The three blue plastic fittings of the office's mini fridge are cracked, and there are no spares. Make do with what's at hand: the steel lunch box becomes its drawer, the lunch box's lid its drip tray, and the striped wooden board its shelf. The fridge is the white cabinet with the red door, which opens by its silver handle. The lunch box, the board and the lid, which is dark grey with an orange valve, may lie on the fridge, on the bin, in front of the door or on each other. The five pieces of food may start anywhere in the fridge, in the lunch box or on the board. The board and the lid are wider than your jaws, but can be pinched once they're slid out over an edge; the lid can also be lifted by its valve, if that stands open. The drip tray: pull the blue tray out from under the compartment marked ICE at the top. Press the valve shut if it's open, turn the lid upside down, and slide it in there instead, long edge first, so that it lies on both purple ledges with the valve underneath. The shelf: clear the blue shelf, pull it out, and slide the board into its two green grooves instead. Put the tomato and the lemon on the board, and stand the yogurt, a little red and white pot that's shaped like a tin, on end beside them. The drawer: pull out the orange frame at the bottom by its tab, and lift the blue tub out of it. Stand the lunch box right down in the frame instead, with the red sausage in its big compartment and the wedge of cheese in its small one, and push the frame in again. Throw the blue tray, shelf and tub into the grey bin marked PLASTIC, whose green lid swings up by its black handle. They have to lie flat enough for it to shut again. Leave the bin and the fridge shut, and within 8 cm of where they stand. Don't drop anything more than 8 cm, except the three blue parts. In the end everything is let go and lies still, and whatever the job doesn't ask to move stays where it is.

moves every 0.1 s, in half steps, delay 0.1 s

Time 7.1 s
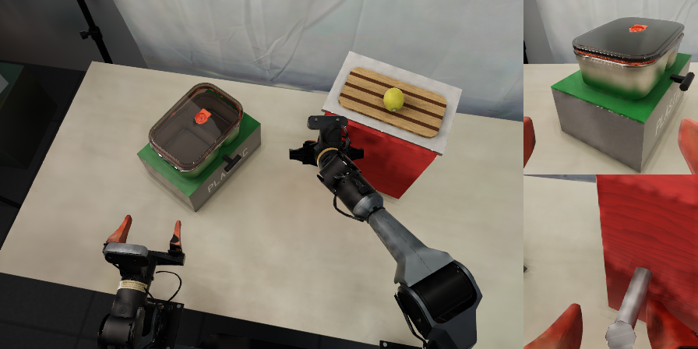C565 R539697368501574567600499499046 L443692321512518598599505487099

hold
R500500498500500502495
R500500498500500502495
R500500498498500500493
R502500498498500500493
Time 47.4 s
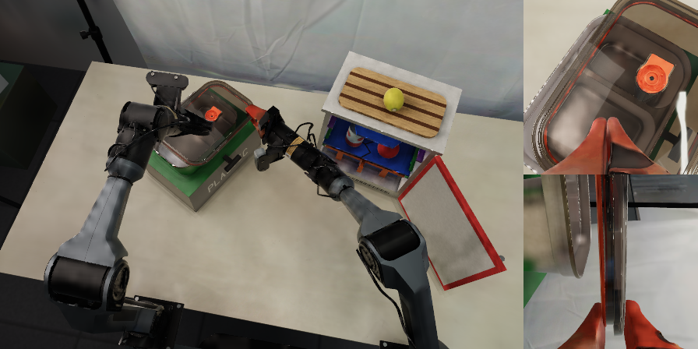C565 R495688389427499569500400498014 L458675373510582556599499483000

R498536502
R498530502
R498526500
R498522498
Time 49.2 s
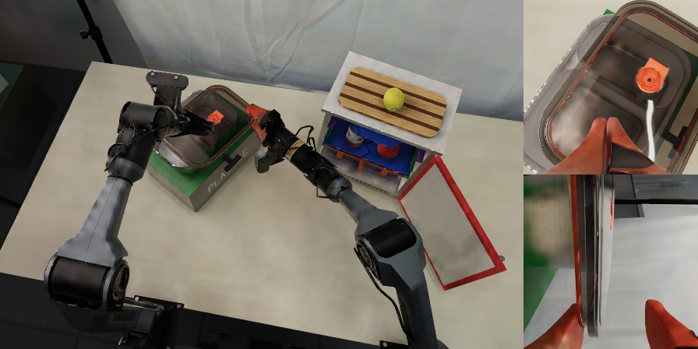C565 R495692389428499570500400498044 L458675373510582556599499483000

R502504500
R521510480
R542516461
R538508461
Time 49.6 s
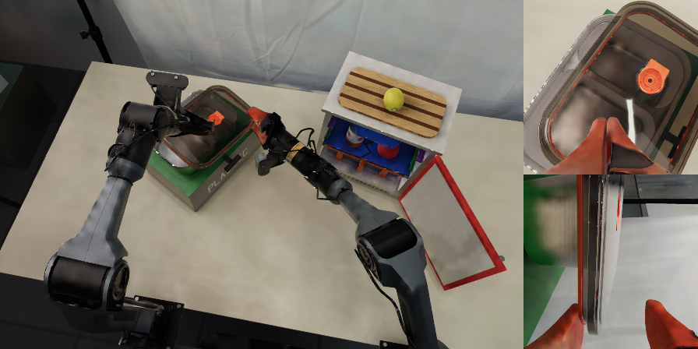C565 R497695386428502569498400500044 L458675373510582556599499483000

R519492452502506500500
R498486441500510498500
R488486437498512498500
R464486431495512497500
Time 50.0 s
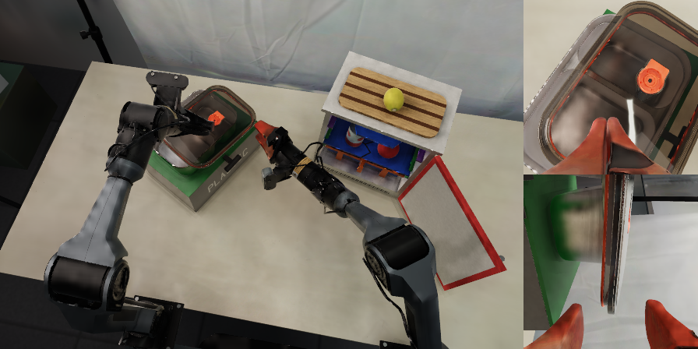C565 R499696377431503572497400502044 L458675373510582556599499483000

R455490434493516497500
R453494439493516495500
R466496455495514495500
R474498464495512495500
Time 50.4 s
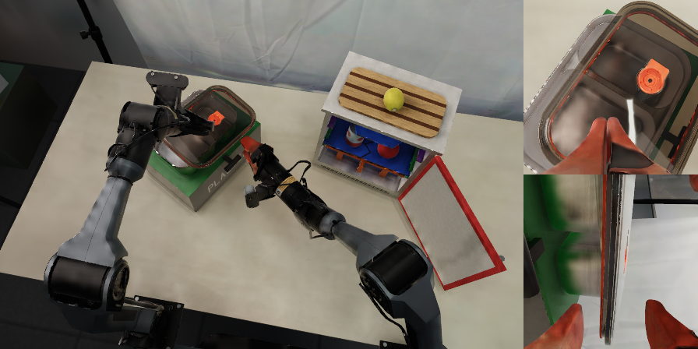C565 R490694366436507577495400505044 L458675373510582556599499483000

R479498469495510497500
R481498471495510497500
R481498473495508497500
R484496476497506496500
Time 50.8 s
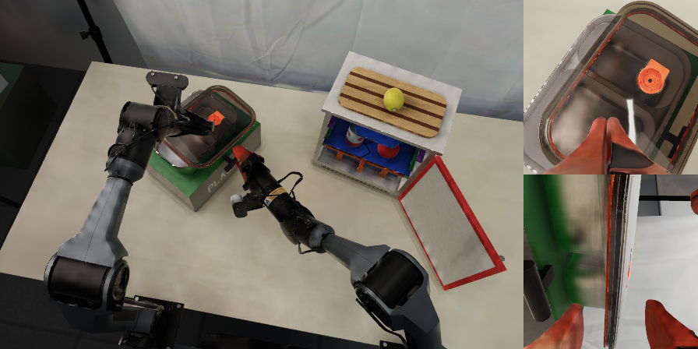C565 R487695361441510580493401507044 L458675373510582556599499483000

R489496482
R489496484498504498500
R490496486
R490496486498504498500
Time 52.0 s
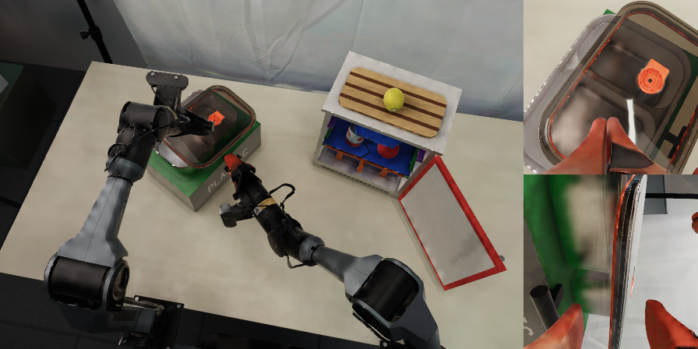C565 R483695357444512582492401510044 L458675373510582556599499483000

R498496498
hold
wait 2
R491496518505502503500
R483496531509502507500
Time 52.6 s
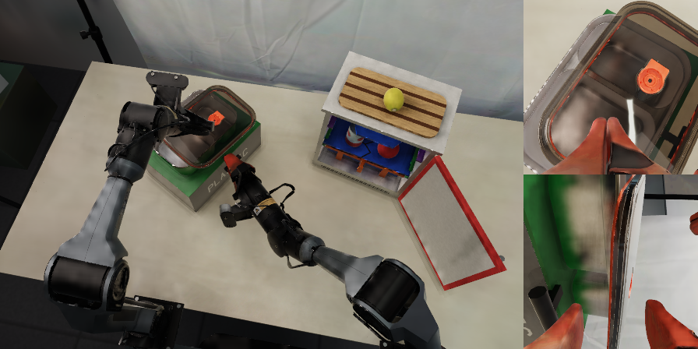C565 R483694357444512582492401509044 L458675373510582556599499483000

R478498538510504509500
R483504533509504507500
R486504529509502505500
R490500526507502505500
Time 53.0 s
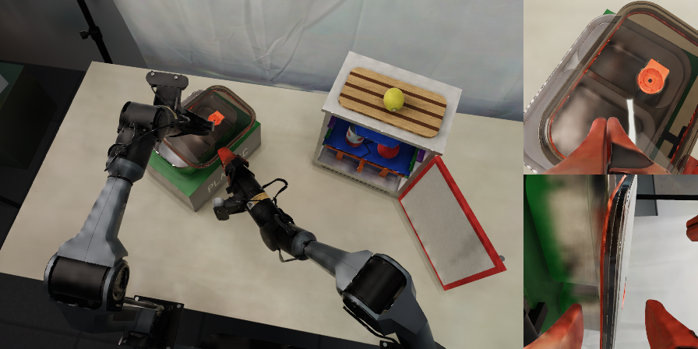C565 R479694361444506583496400505044 L458675373510582556599499483000

R494500523507502505500
R496498523507502505500
R496500525507502503500
R496500525507502503500
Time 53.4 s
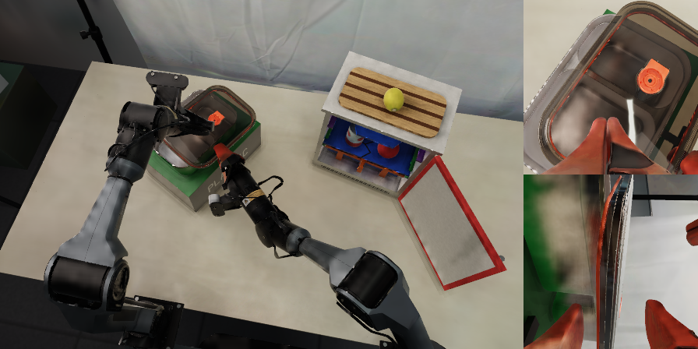C565 R477693364444503583498400502044 L458675373510582556599499483000

R498500525507502503500
R501502518507500503500
R504504513
R506504509
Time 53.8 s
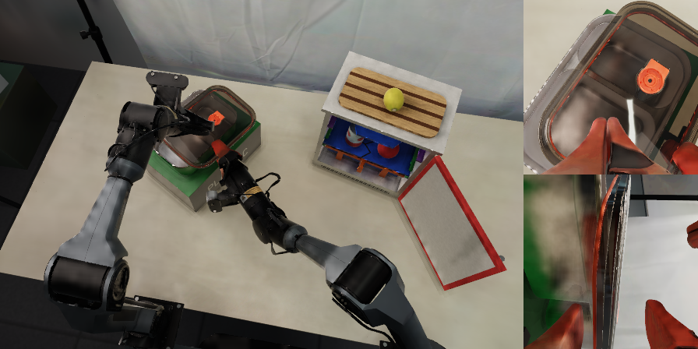C565 R475693365444501583499400500044 L458675373510582556599499483000

R508502509
R508502509
R508504509
R506504509
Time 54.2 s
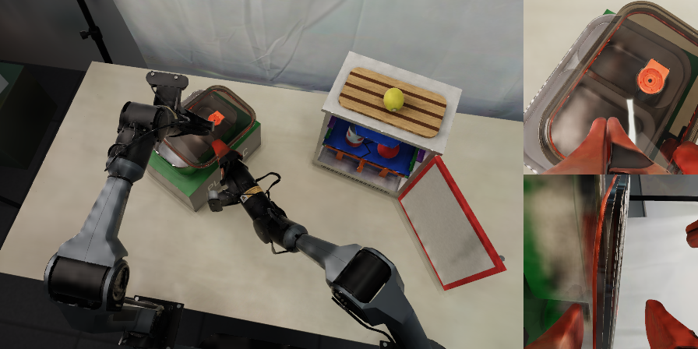C565 R476693366444500583500400499044 L458675373510582556599499483000

R503502506
hold
hold
hold
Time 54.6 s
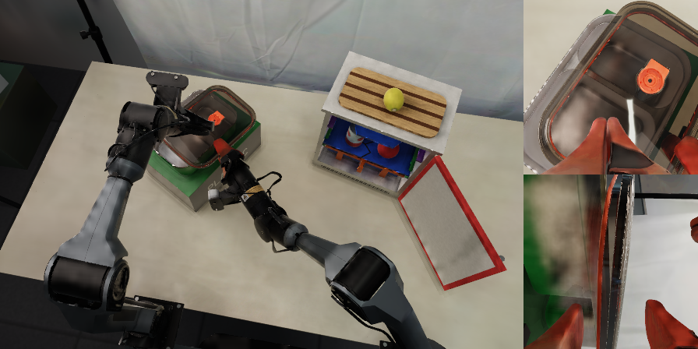C565 R476693367444499583500400499044 L458675373510582556599499483000

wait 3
R500500500500500500460 L500500500498500500532
R500500500500500500460 L500500500498500500532
R500500500500500498471 L500500500498500500522
R500504498500500498487 L500504500
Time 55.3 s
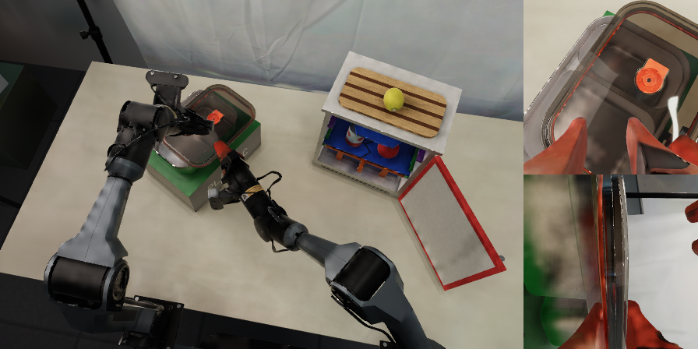C565 R476693367445498583501400499014 L458674373510582556599499483031

R500506498499500496487 L500504500
R500506498497500496487 L500504502
R500506498 L500504502
R513488480
R526468461
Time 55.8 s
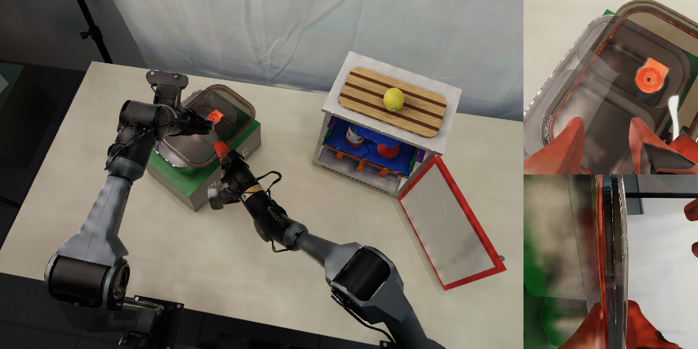C565 R477693366445499583500400499014 L458674373510583555599499483031

R539470443500500500490
R546472432499500506490
R551474427502502510490
R534474446502500512490
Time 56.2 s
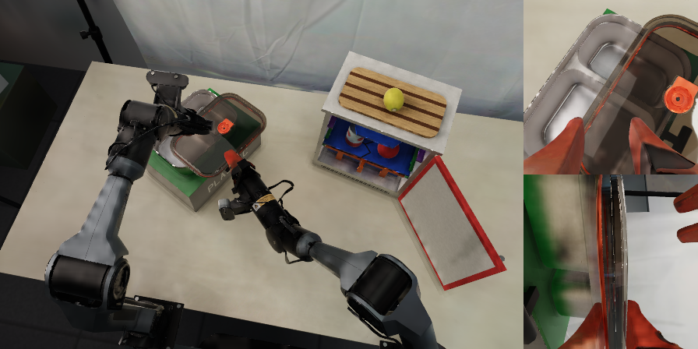C565 R485692357445504583496400502014 L458674373510583555599499483031

R541472455499500516490
R551468455496500523490
R565468449492500528490
R547470464496500523490
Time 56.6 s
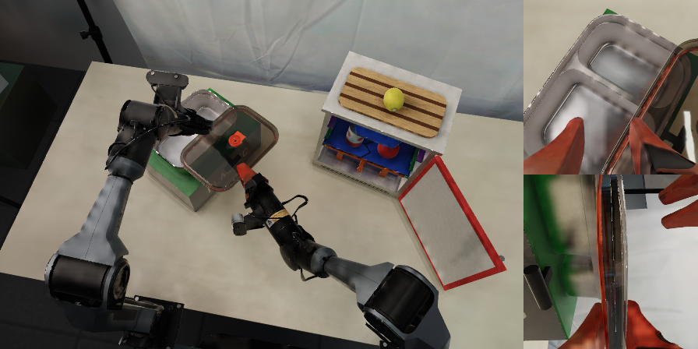C565 R493690348445504583502400506014 L458674373510583555599499483031

R549464468494500527490 L502508502499488496500
R559458466493500532490 L505514505497478494500
R563454465492500536490 L507518507495472495500
R565438467493502542490 L510522511495466495500
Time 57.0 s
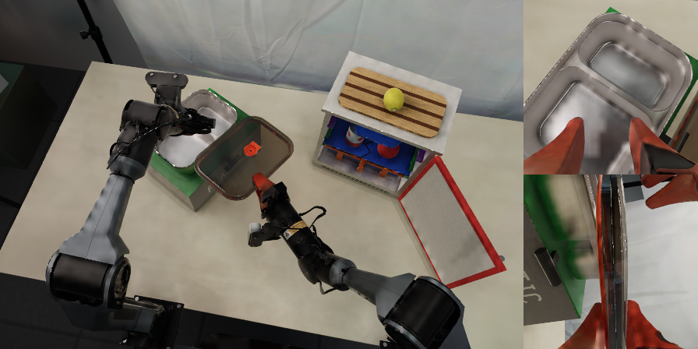C565 R502689343445504584513402513014 L459676374508583554600495492031

R564428469494504548490 L510522511497462494500
R545436478496502539490 L506516509498472498500
R545434480497504541490 L508514509500470498500
R551432479495504545490 L510514511502464498500
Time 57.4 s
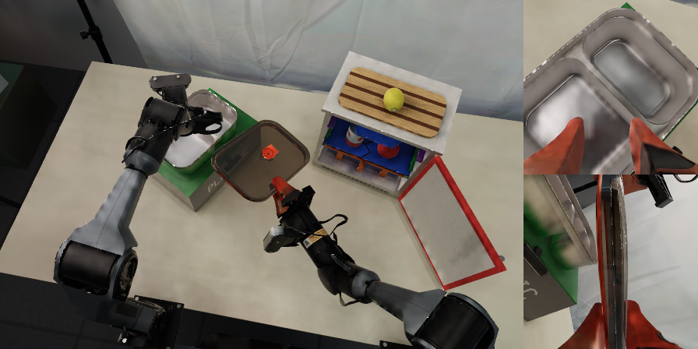C565 R511683339447499585532407519014 L460680376501585553599493510031

R561426476494504552490 L514516514505456493500
R567424475495506556490 L514518514507454493500
R568426473495506558490 L515516516509454494500
R570430468495504558490 L517512515511456494500
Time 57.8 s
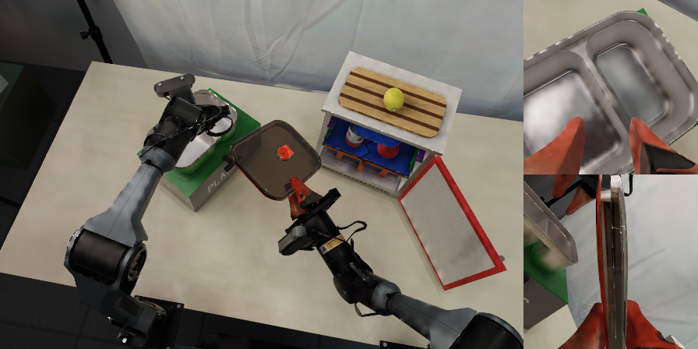C565 R520674334451492587554419523014 L463683378491584554593488534031

R572434468495504558490 L519508517515456493500
R572438468495504558490 L521506517519456493500
R570442470493502556490 L514502512513470496500
R568446473493502556490 L505498505508484501500
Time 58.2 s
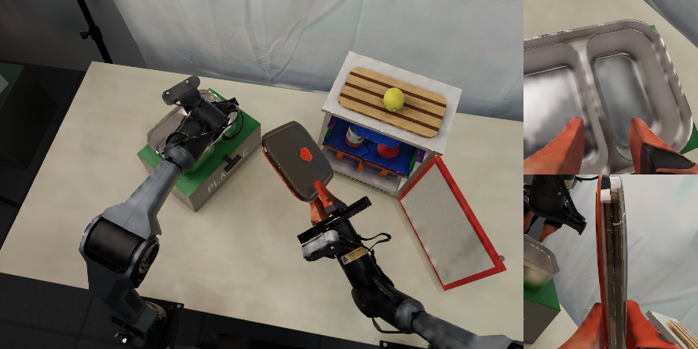C565 R531667329456484589574439526014 L467685380482580557582480553031

R565452479491500556490 L498496502505496503500
R560460484489500555490 L496494501
R557464489486500553490 L496496501
R551468492484498551490 L496496501
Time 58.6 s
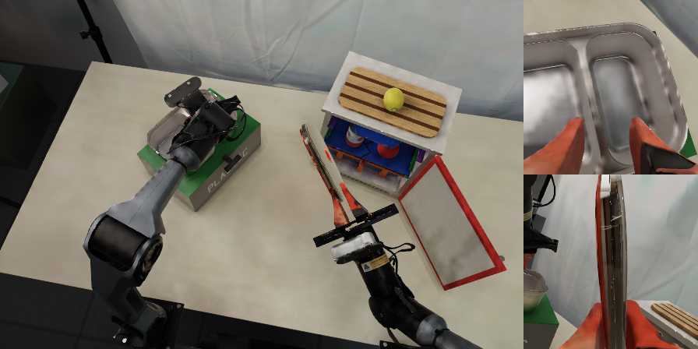C565 R541662326462479590589463529014 L467685380481580557581480555031

R550470496482498552490
R551472500482498550490
R549472500482498550490
R545472503481498548490
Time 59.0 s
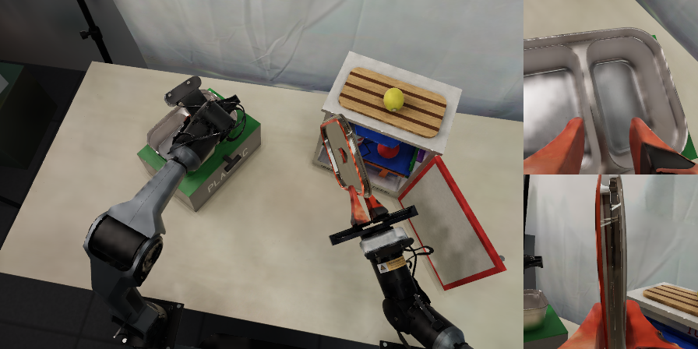C565 R549660326469482593595492530014 L467685381480579558582481554031

R543470503481498548490
R543466505483500547490
R543462505483502547490
R545462505483504547490
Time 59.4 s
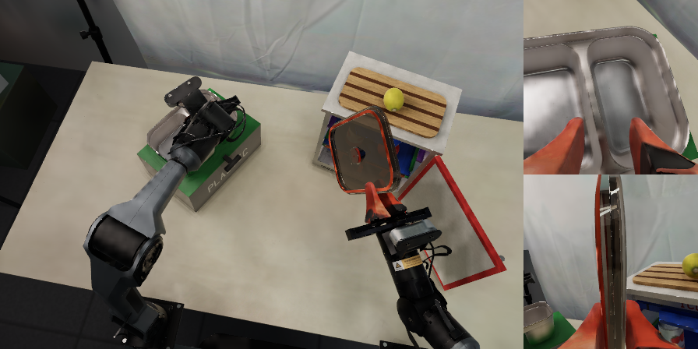C565 R557659327474488596594520528014 L466685380480579558582481554031

R549462502483506547490
R550464498485506547490
R552464496485508547490
R552464494487510545490
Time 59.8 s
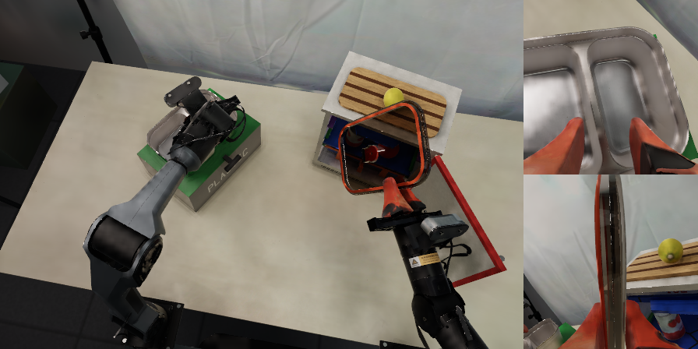C565 R565656327481495598587546519014 L466685380480579558582481554031

R555464489487512545490
R556466485489514544490
R558466480489518544490
R557466478491518544490
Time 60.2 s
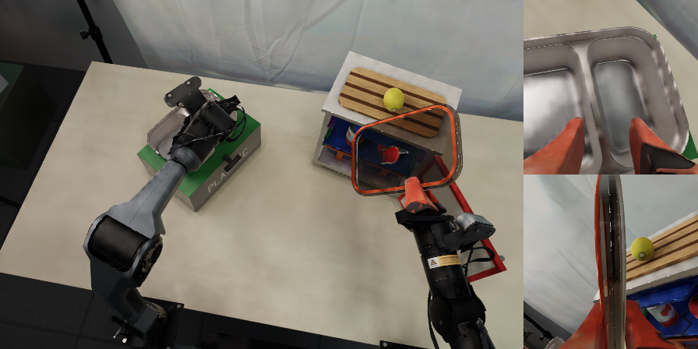C565 R574655325491503600575566505014 L466685380480579558582481554031

R557468474493520546490
R556468472494522548490
R554470469495524545490
R551470465495524545490
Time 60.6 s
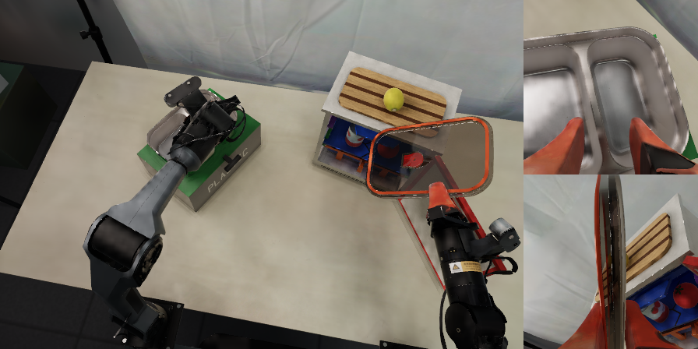C565 R584653321502510599557582491014 L466685380480579558582481554031

R548470462497526545490
R546472458499526545490
R543474456499528541490
R543476454501530540490
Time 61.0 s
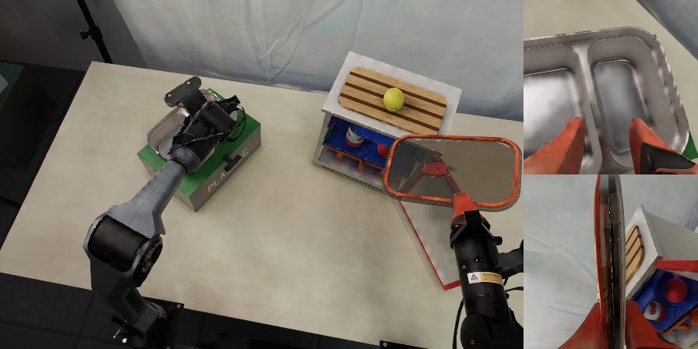C565 R591652315513517598532592480014 L466685380480579558582481554031

R539476455502530536490
R534476458505528532490
R528476463506522525490
R518476477507516515490
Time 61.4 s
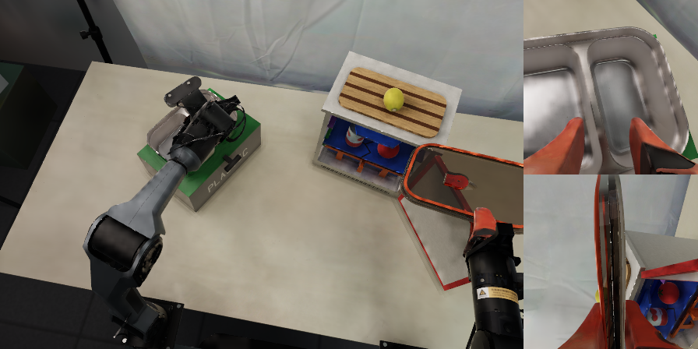C565 R596651307524522595511596475014 L466685380480579558582481554031

R513478482506512511490
R511476482508510511490
R509476482510510511490
R509476482510510511490
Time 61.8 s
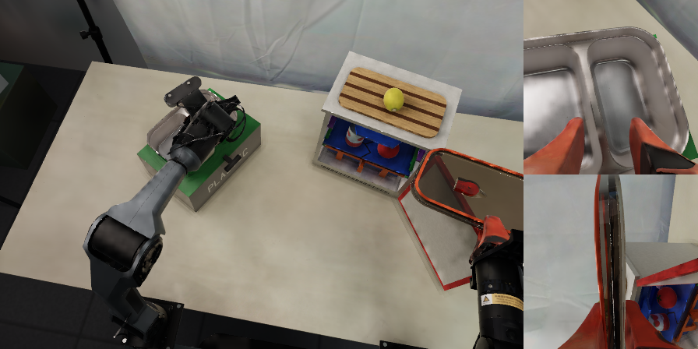C565 R598651304528524593502597474014 L466685380480579558582481554031

R509476482508510509490
R511476482508510509490
R510476486507508507490
R505476491509506505490
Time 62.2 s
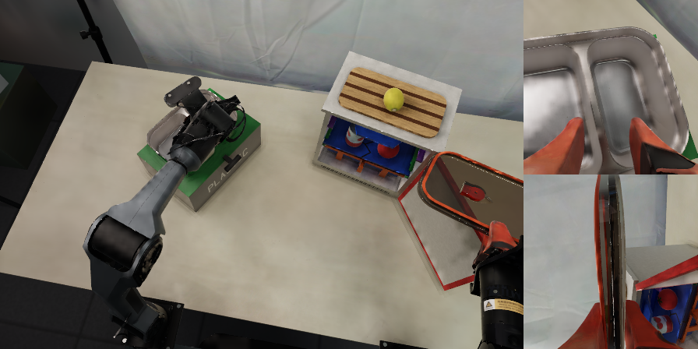C565 R600651302532526591496596474014 L466685380480579558582481554031

R501476496508502501490
R500476498508502501490
R498476498508500499490
R498476498508500499490
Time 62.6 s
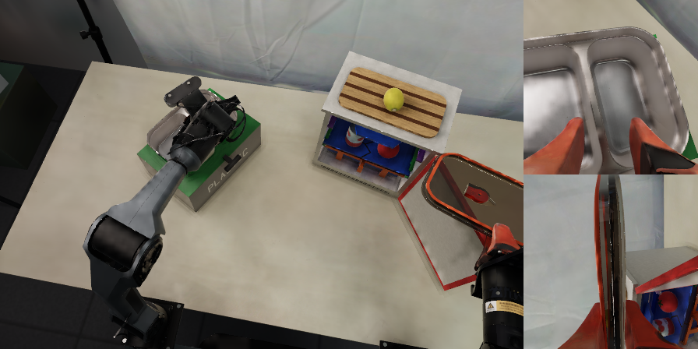C565 R601650301533526591494597475014 L466685380480579558582481554031

R496480501508500499490
R498486500
R498492502
R498494500
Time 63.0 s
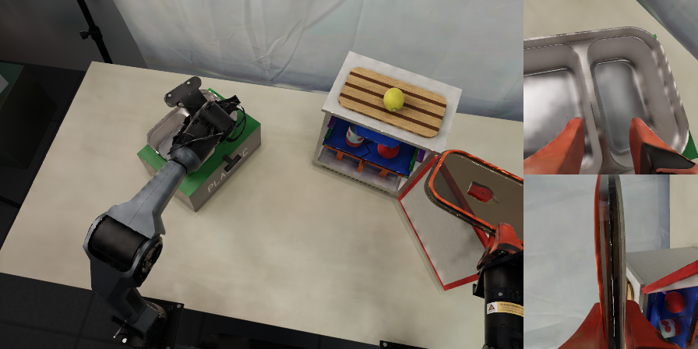C565 R601648301534524591494597477014 L466685380480579558582481554031

R498496500
hold
hold
hold
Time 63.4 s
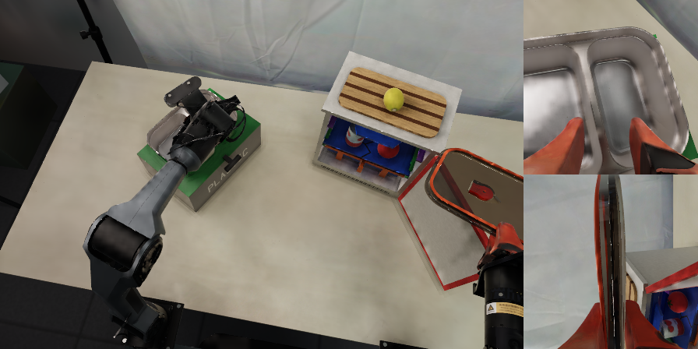C565 R601648301533523591494597478014 L466685380480579558582481554031

hold
hold
hold
hold
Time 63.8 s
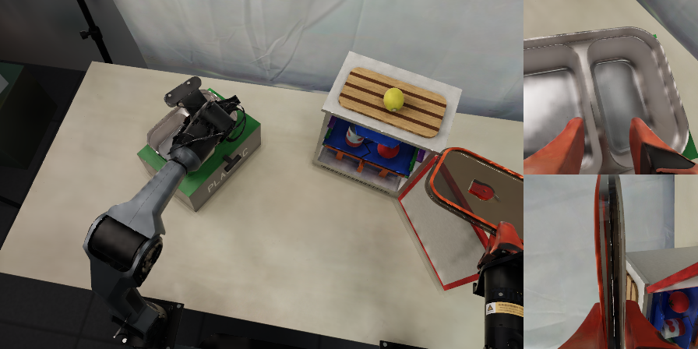C565 R600648301533522592494597478014 L466685380480579558582481554031

hold
hold
hold
hold
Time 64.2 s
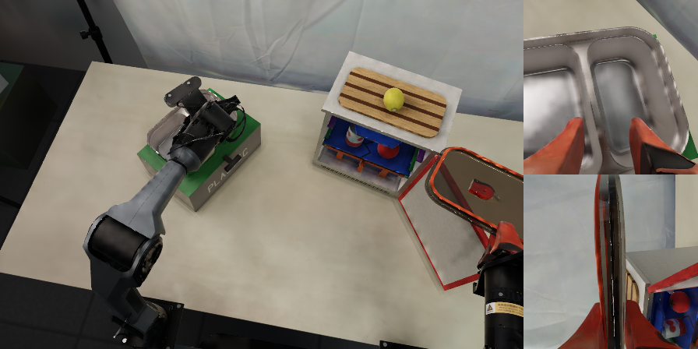C565 R600647301533522592494598479014 L466685380480579558582481554031

hold
L489524510491496506500
L481550521480492511500
L474566529474488514500
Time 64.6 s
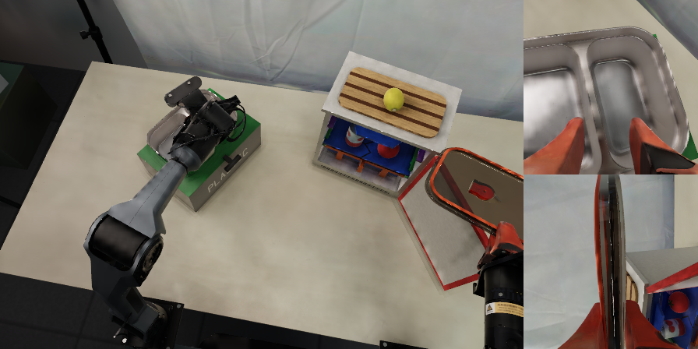C565 R600648301534522591494597478014 L466687382478580556581483556031

L470568525476488514500
L471558521479490509500
L480538513487494506500
L484530511490496504500
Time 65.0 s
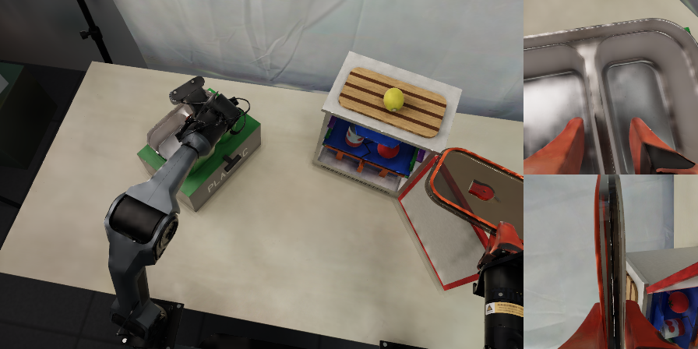C565 R600648301534522591494597478014 L462696386470583546580495560031

L487526510494496501500
L488526512
L487524510
L490522512
